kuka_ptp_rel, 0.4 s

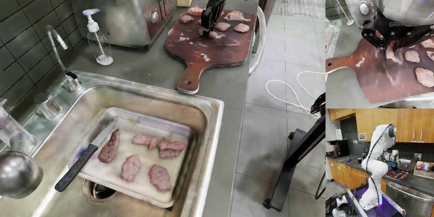R joints 14 16 8 -137 -2 160 21, 496 204 42, 10 8 -99, 3 -100 -7, 26. Camera 252 797 422, 39 -49 -78, -83 -56 -7

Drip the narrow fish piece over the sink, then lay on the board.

PTP_REL {A1 0.12, A2 -0.02, A3 -0.02, A4 0.08, A5 0.00, A6 -0.11, A7 0.08}
GRIP(0.8)
